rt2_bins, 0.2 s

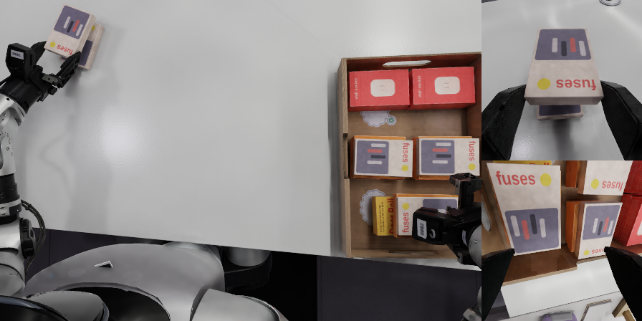R 125 -413 125, 25 -1 -97, 97 0 25, 77. L 387 208 70, 81 -30 -50, -36 -93 -2, 57. Camera 147 -198 740, 7 13 -99, 1 -99 -13

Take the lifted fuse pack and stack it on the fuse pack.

0 126 126 129 129 128 128 0 128 129 125 128 128 131 127
